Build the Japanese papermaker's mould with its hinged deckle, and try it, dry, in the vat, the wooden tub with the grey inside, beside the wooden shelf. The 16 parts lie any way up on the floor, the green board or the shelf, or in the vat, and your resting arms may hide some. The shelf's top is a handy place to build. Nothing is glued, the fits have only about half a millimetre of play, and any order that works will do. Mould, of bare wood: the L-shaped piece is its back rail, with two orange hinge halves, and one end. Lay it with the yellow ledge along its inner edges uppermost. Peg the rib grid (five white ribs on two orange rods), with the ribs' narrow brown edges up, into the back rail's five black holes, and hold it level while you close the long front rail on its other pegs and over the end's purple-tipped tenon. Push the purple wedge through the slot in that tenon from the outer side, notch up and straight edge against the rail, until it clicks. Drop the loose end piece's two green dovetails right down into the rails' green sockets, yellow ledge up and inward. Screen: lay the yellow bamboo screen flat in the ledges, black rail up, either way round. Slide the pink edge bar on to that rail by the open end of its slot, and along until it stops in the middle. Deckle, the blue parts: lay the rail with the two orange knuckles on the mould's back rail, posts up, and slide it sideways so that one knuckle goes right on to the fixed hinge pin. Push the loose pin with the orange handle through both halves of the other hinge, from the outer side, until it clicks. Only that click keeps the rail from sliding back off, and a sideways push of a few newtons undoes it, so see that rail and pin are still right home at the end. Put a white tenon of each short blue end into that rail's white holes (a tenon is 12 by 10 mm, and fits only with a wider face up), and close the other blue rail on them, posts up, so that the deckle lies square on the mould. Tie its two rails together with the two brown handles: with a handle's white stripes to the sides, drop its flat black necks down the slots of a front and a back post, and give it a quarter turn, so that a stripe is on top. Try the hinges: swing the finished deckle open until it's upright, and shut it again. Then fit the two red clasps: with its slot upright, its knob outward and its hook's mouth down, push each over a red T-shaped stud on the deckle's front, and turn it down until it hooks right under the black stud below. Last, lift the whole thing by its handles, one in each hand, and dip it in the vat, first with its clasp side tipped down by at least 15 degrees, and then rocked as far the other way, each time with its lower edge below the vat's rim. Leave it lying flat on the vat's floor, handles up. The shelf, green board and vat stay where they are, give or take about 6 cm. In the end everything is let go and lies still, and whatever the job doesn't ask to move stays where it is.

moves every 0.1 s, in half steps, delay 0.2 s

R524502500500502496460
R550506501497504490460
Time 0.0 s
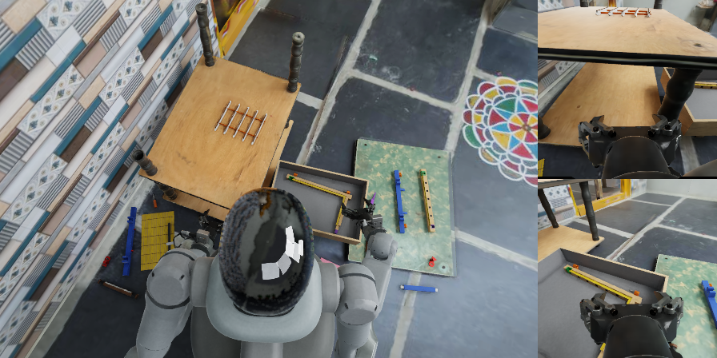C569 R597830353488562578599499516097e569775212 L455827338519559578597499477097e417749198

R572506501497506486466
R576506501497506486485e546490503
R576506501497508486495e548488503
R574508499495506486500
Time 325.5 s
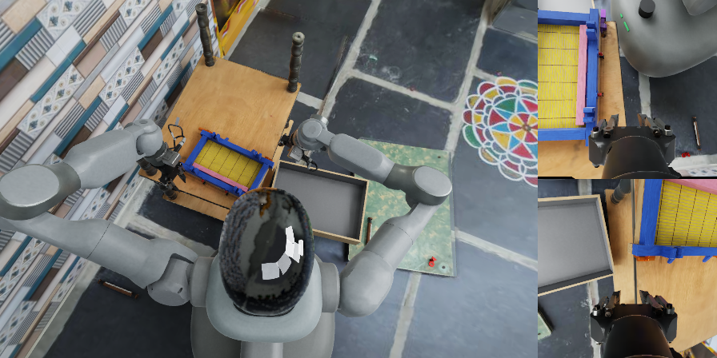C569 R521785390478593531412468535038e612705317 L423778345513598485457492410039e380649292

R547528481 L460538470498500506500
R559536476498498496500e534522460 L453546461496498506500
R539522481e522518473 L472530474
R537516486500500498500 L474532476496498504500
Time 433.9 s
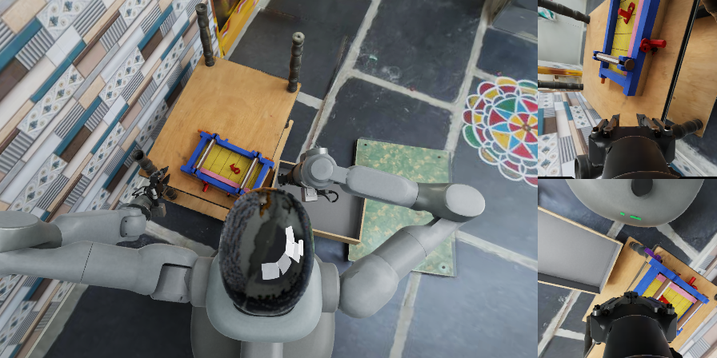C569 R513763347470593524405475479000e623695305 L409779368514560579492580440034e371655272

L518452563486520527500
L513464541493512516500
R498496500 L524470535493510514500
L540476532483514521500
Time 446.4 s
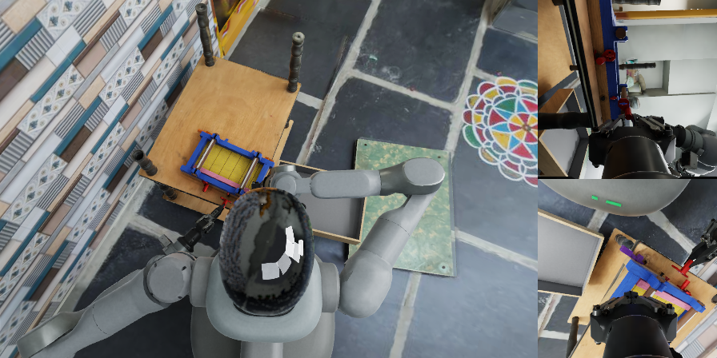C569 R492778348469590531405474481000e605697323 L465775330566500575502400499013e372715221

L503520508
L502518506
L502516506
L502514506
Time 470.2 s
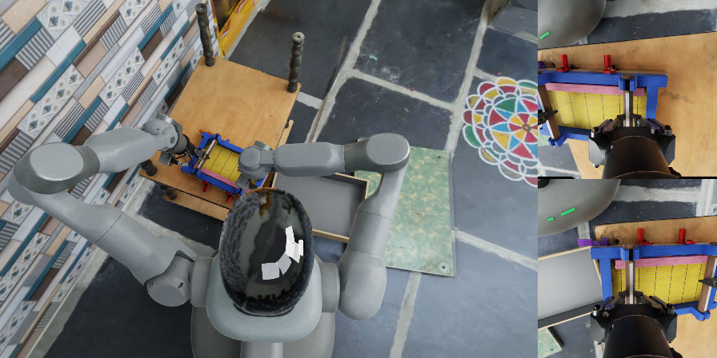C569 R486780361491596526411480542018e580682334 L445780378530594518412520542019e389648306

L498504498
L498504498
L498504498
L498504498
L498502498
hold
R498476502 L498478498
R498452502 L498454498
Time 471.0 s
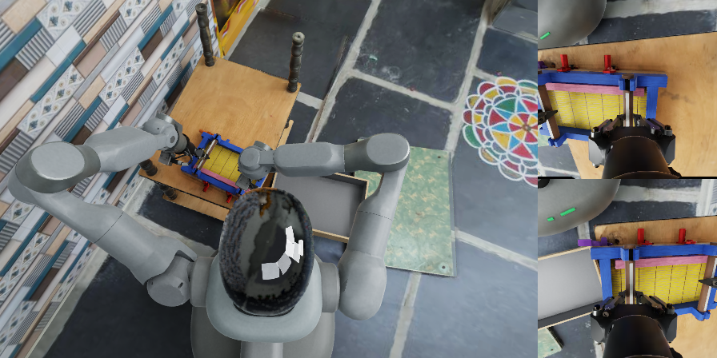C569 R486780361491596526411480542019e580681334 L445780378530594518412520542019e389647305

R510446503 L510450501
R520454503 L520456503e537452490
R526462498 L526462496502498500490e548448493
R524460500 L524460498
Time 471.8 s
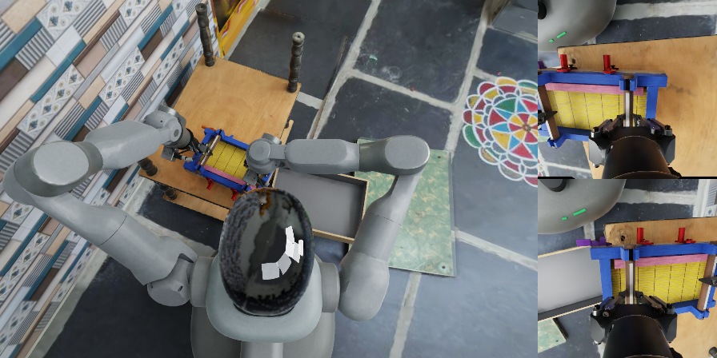C569 R493768360490596526411480541019e588675329 L451768376529594518411520540019e398637302

R560498498 L558498490
R560500496502498500490 L558500490502498500490
R560500496 L558500492
R560500496500498500490 L559500490500498498490
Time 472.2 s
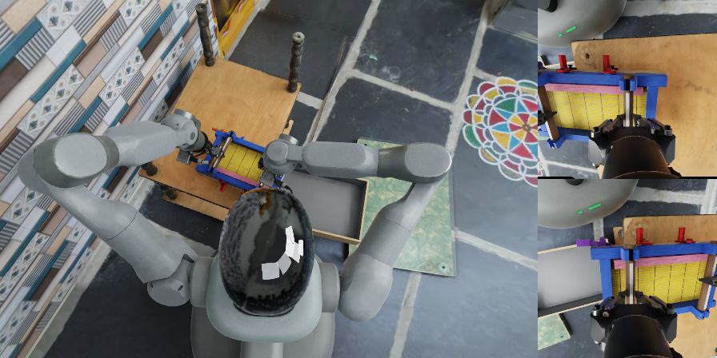C569 R506768359490596526410480538019e600673322 L464769374528594519409519538019e407633306

R560500498 L558500492
R560500498502498500490 L558498492502498500490
R560500496 L558498492
R560500496500498500490 L560500492502498500490
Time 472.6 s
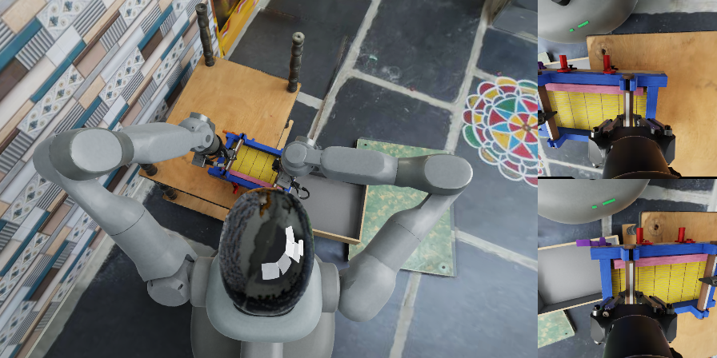C569 R517769358489596526409480536019e610675314 L475769372528594519409520535019e414632310

R560500498 L558500492
R560500498500498500490 L558498492502498500490
R558500496 L558498492
R558500496500498500490 L558500492502498498490e519508519
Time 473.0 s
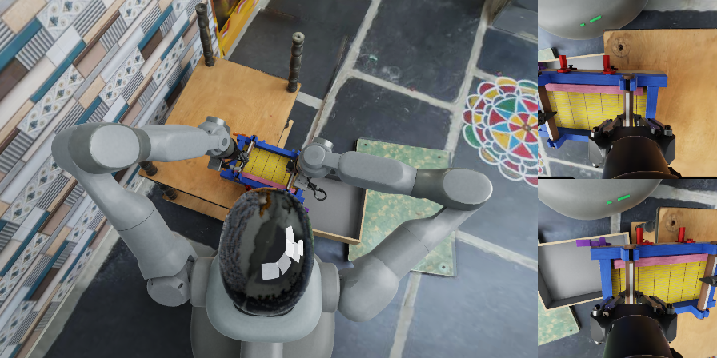C569 R528770357488596525408480534019e619676306 L485770370527594520408519534019e421631313

R558500496 L558500492e511514521
R560500496502498500490 L560498492
R560500496 L560498494502498500490
R560500498500500500490 L560498494
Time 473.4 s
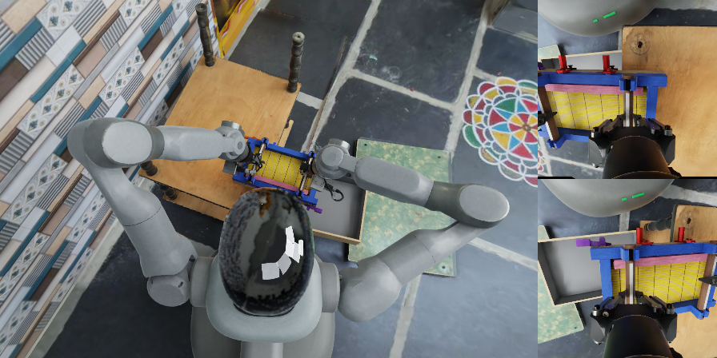C569 R539770356488596525407480531019e626678296 L495771368527594520407520532019e426632317

R558500498500498500490 L558496496502498500490e508522528
R558500498 L560496496e498530532
R560500498e528530442 L562496496502496496490
R560500498500500500490e524532442 L562496496
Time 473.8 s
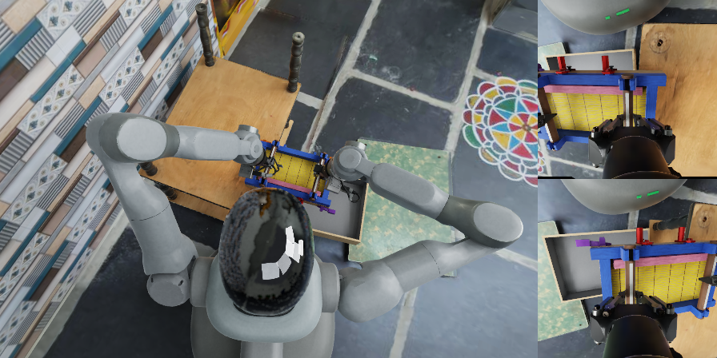C569 R551771355487596524406480529019e633683284 L508772365526594521406519530019e432635322

R558498498502498502490 L560496496502498500490e518526527
R560498498 L560496498502498500490e510534533
R560500496500500500490 L562496494
R560500498 L560496496502496498490
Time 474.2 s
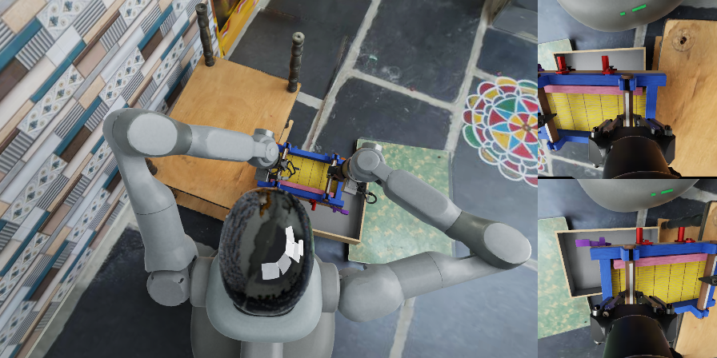C569 R561772354486596525406480527019e637687274 L517773364525594522406519528019e436639326

R560500500500498500490 L560496498e520534529
R558502498 L560498498502496498490e512544535
R560504498 L562498496
R560504498502500500490 L560498496502496498490
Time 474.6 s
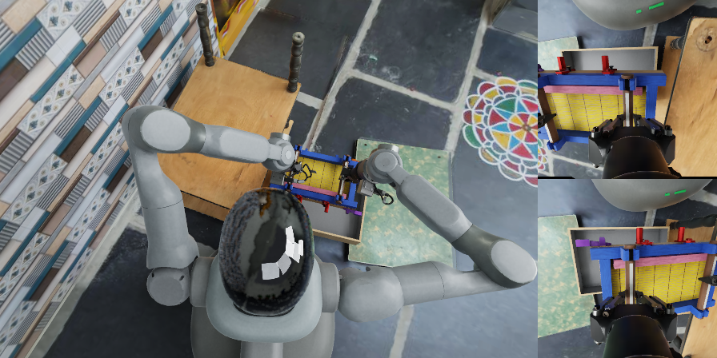C569 R574773353486596524405480524019e640691263 L530774361525594522405519525019e442645333

R546518501 L548512499e518546531
R532534500 L534530502e505564540
R524544496498500500490 L526542496
R524544496 L526538498
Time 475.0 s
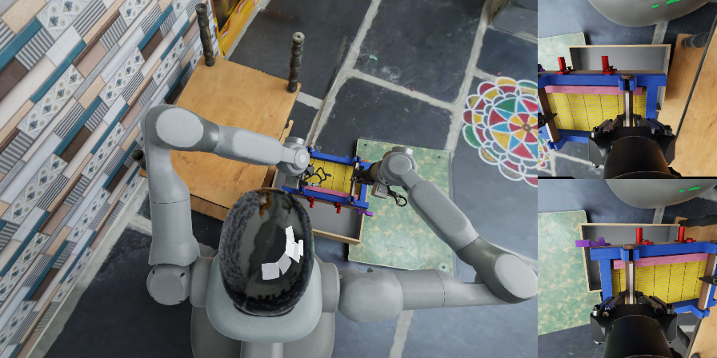C569 R582775353486596525405480523018e641694257 L538776360525594523405519524019e446652337

R514548499 L516542501e504560528
R502552498 L504548504e488572531
R496556498 L498552500
R494554500 L498548504
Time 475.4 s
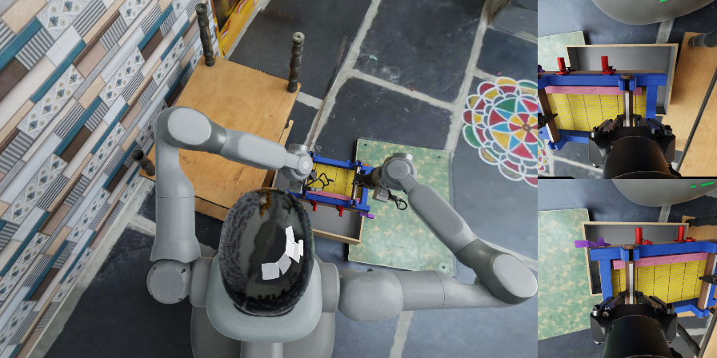C569 R586787352486596524405480523018e641695257 L541788360525594523405519524019e448665343

R494554500 L496550504e493560518
R494554500 L496550504e487570519
R494556500 L498552502
R494554502e497514522 L498550504
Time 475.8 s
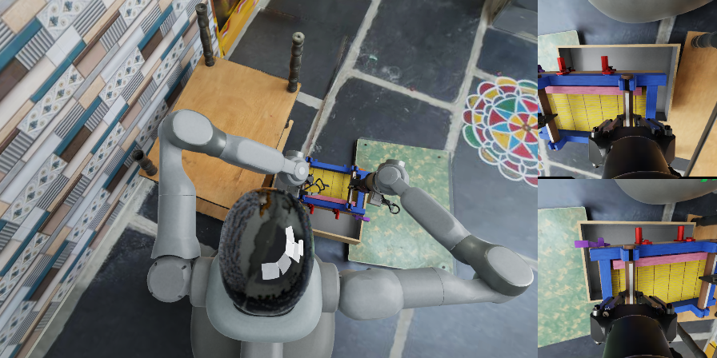C569 R585796353486596524405480523018e640696260 L540797360525594523405519524019e447675347

R494554502e497516522 L496550506e495558510
R492548506 L497550508e489566509
R494546506 L498546506
R496544502 L498538504
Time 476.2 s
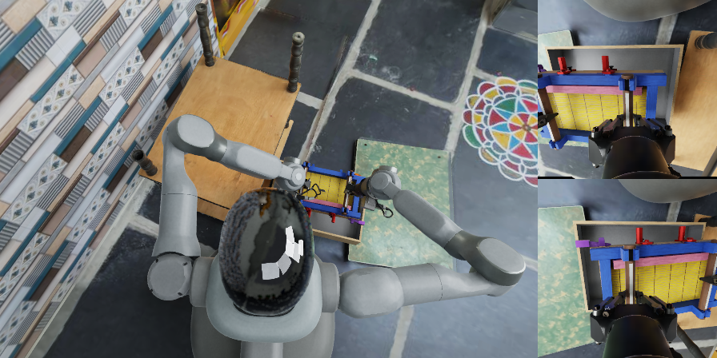C569 R584808352486596524405480523018e640698265 L539809360525594523405519524019e446686349

R496532502 L498528506e490542503
R496524502 L500524506e486546501
R496522502 L500520504
R496520502 L500514504
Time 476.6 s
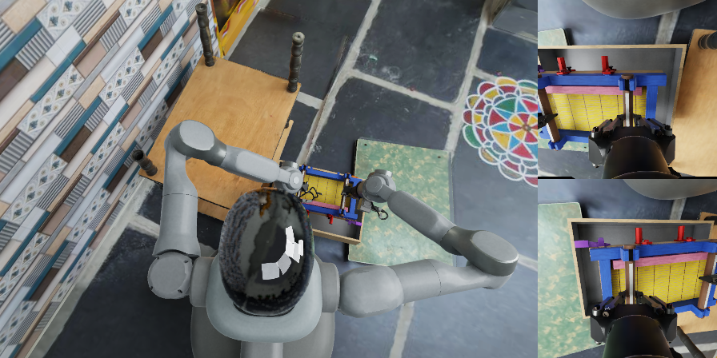C569 R583817353486596524405480523018e639699269 L538818360525594523405520524019e445695350

R496516502 L500512506
R498514502 L502512506e490530499
R498514502 L502510506e490532499
R498514502 L502510504
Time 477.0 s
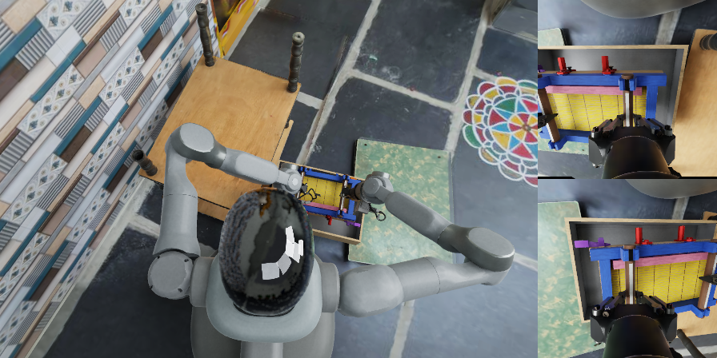C569 R582820353486596524405480523018e639700271 L538821360525594523405519524019e444699350

R498512502 L502506506
R498506502 L502502506
L502498506
L502496506
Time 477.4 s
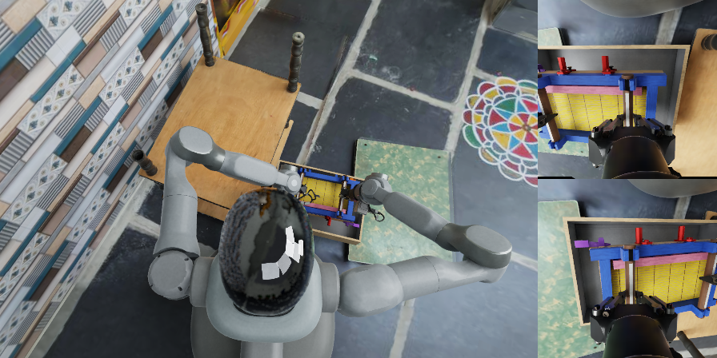C569 R582823353486596524405480523018e638701273 L538823360525594523405520523019e443704350

L502496506
L502496504
L502496504
L502496504
L502496504
R498510500512498497490 L502510500512498497490
R498524496522498495490 L502526498522498495490
R493534480522500497490 L497540478522502495490
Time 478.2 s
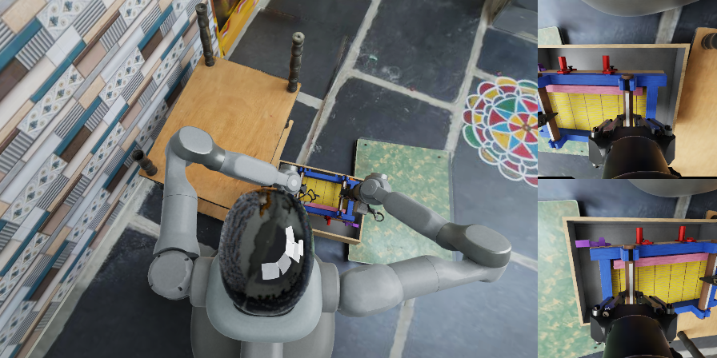C569 R583823355488595528404481522018e638701272 L538823362526592528405520523019e444705349

R492536476522500497490 L496542476522502495490
R495532482520500497490 L497536482520502495490
R495528482516500497490 L497532482516502497490
R493522488514498497490 L497526488514500497490e501548490
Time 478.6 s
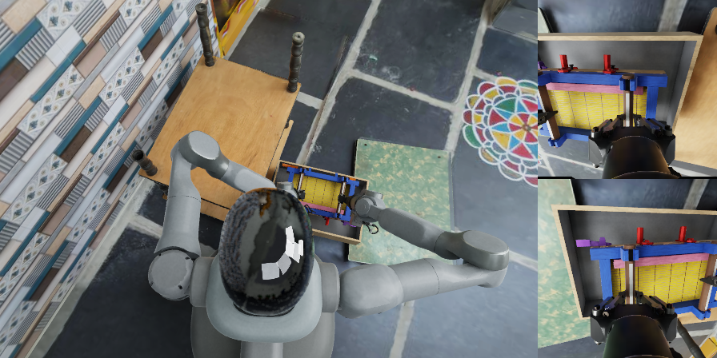C569 R582829353491589544404481519018e639704270 L538830360530585543406520527019e446711349

R494514492506498500490 L497518490508500499490e489544491
R494510494506498500490 L497516492504498500490
R498510498510500497490 L502512498508500497490
R496514494510500497490 L500516494510500497490
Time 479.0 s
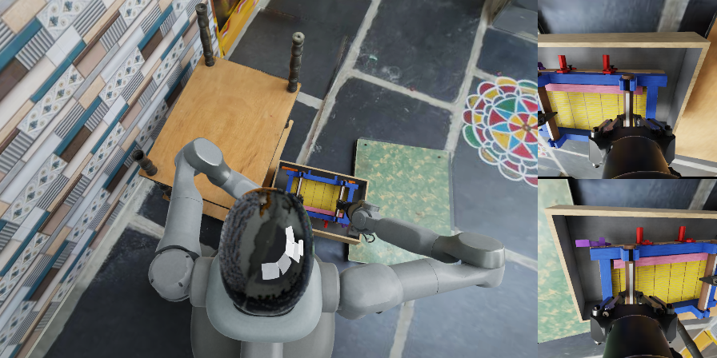C569 R582832352492586551403481517018e639706270 L537834359531581549406519528019e447718347

R494514494508498497490 L497518492508500497490e491540489
R496514496508498497490 L500516494508500497490e487546487
R496510496506498500490 L500512494
R498506496 L502504496
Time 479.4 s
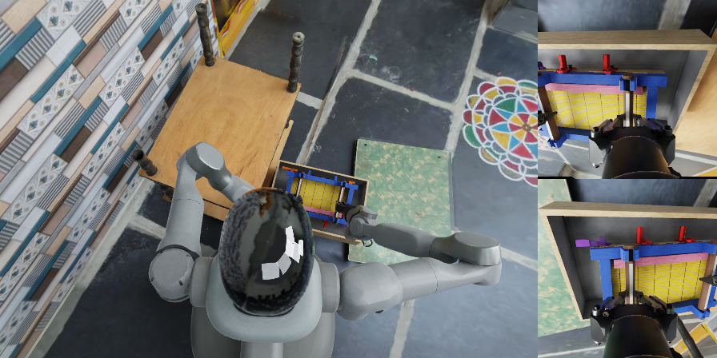C569 R582835351494583556403482516018e638707271 L537836359532578554406518530019e448722346

hold
hold
hold
R498498504490500503490 L502498500492500503490
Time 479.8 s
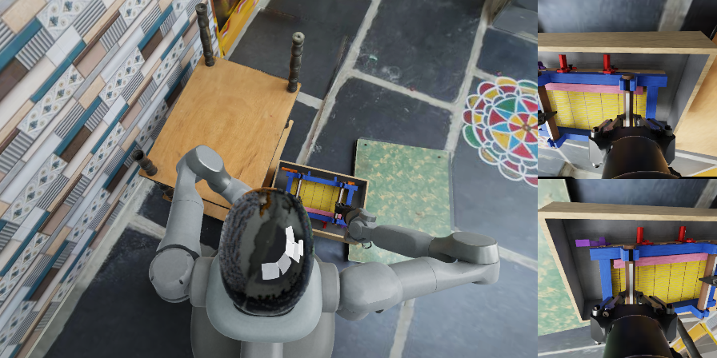C569 R582836351494582557403482516018e638708272 L537837359532577555406519529019e446724346

R500498506480500505490 L502496502480500505490
R501490516478500505490 L505490512476500504490
R503490520478500505490 L505488516478500503490
R501492518478500505490 L503492512478500505490
R503494518478500505490 L505492512476500506490e505466510
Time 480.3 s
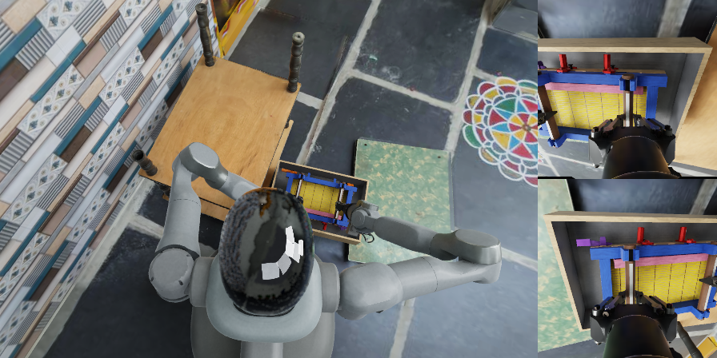C569 R582836350490590541404481519018e638706274 L537837358529586541406519527019e444721347

R503496518478498505490 L505494512476500506490e509464509
R503496520478500505490 L505492516478500505490
R501496518478500505490 L503496512476500506490
R503496518478500505490 L505494514476498504490
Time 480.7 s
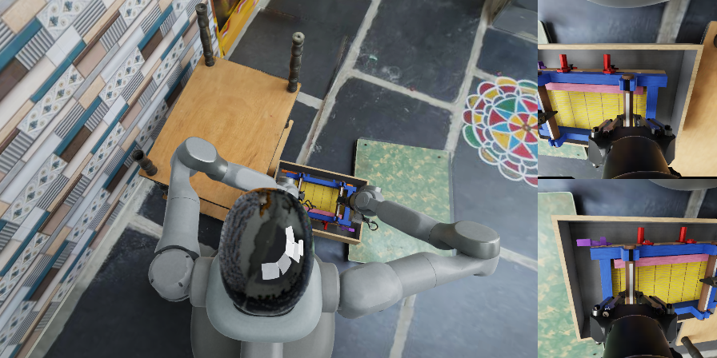C569 R582836351486595527405480522019e637705278 L537837359525593527405519524019e444716348

R503496518476500506490 L507494514476498506490e518480505
R503496518476500506490 L507494514476498506490e526480504
R503498520478500505490e481508545 L505496516478500505490
R499498518478500505490 L503498514476500506490
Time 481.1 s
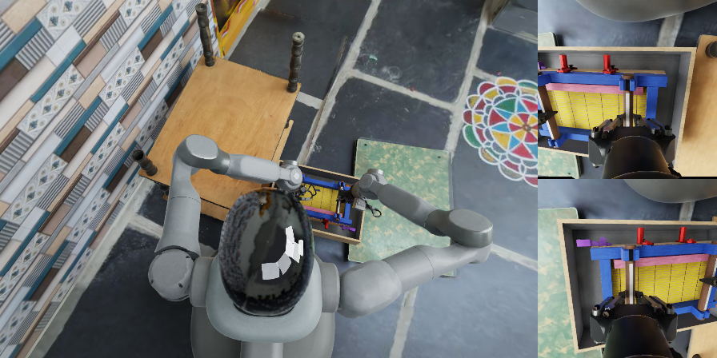C569 R583837352481598507406480526019e633705287 L538836360520598507404519520019e446714348

R501502514476500506490 L505498512476498506490
R501502512474500506490 L505500510474498506490
R501502510486500503490 L505500508484498503490
R501502508 L505500508
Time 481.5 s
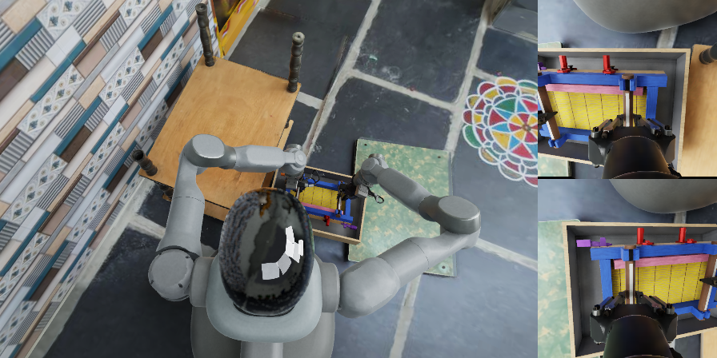C569 R583837354478597492406481529019e630706294 L538836362516598492403518517019e450714348

L502500496
L501500492
L502500494
L502500494
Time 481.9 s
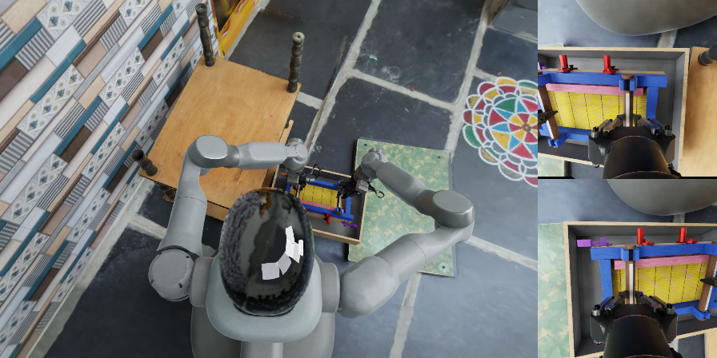C569 R583837355477597488406482530019e628707297 L538836363516598488403517516019e452715348

L502500494
L502500494
R498502498510500499490 L501502492510500495490
R498504496522500497490 L499506490520500495490
R495502488524500494490 L499508482522502495490
R495504486524500494490 L499508480524502492490
R495504488524500496490 L497508482524502492490
R495506484524500496490 L499510480522502495490e496492502
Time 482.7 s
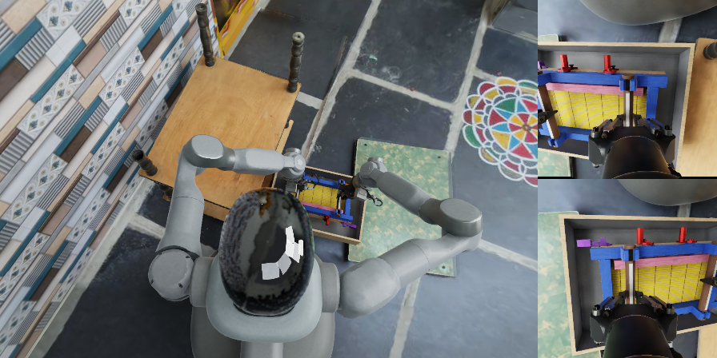C569 R583838356482598505405481526018e632706290 L538838363520598506403519518019e449714348

R497508484524500494490 L501510482524502494490e502496502
R495508484524500494490 L499510484524504494490
R495514486512500497490 L499516484512504497490
R495518488 L499522486
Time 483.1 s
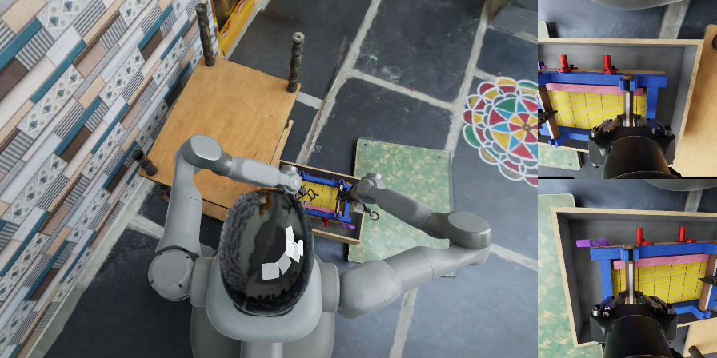C569 R583839355485597521405480524018e635707284 L538839362524595521404519521019e447714348

R498516500 L502518496
R498508504 L502510500
R498508502 L502510500
R498512504 L502512500
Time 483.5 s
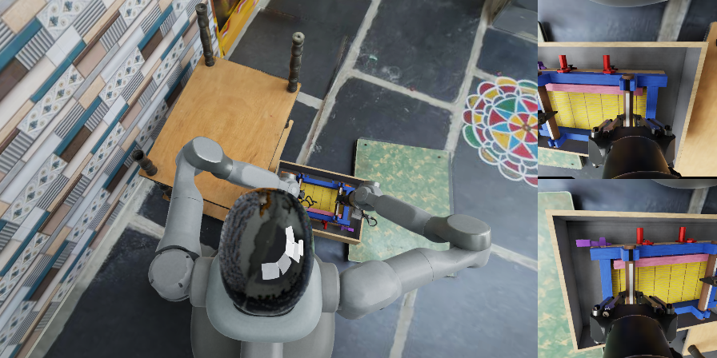C569 R582842353486596523405480523018e635708282 L538843361524594523404519523019e448716348

R498514502 L502516498
R498514502 L502514498
R498508502 L502508500
R498502504
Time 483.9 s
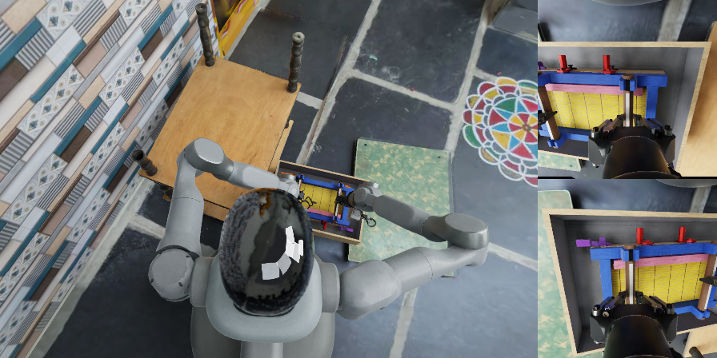C569 R582845353486596523405480523018e634709283 L538845361524594523404519523019e448717348

hold
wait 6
R500502500 L502504498
R500506500 L504506498
R500508500 L504508498
